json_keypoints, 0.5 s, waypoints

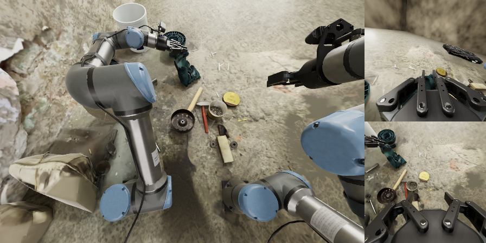R 376 -323 401, 45 -3 -89, -2 -100 2, 88. L 779 0 217, 0 -96 -29, -96 -7 26, 23. Camera 77 14 769, 40 0 -92, 0 -100 0
{"right": {"points": [321.0, -320.3, 507.7, 376.5, -269.5, 399.8, 374.7, -377.1, 401.9]}, "left": {"points": [779.2, 115.4, 251.5, 758.0, -1.2, 222.8, 799.7, 2.0, 211.5]}}

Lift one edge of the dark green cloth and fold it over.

{"left": {"points": [780.1, 126.4, 245.1, 770.0, 10.6, 213.6, 789.6, 12.1, 208.3]}}
